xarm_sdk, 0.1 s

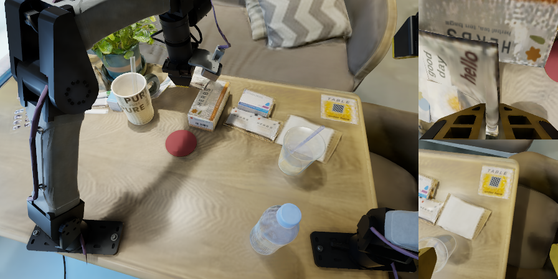R 268 -352 300, 45 1 -89, -1 -100 -2, 94. L 378 94 120, 6 -3 -100, -99 14 -6, 8. Camera -82 0 551, 54 4 -84, 5 -100 -2
right.set_servo_cartesian([267.6, -351.6, 300.3, -179.0, -26.7, -1.3])
right.set_gripper_position(850)
left.set_servo_cartesian([377.9, 94.4, 120.1, -176.5, -1.2, -98.3])
left.set_gripper_position(74)

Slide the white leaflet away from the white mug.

right.set_servo_cartesian([267.6, -351.6, 300.4, -179.0, -26.7, -1.3])
left.set_servo_cartesian([374.1, 92.1, 133.2, -175.7, -1.6, -98.1])
left.set_gripper_position(0)
